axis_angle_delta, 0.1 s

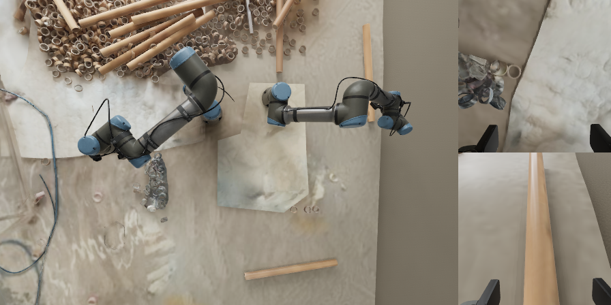R -178 -905 79, 77 -13 -63, -17 -99 1, 88. L -86 712 323, 0 0 -100, 99 17 0, 88. Camera -193 258 1477, -6 -6 -100, -25 -96 7

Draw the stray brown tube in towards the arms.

right position: 0.1 0.3 -6.8; rotation: 0.23 0.87 0.44 1.6
left position: 0.0 0.0 0.0; rotation: 0.42 -0.88 0.23 0.1
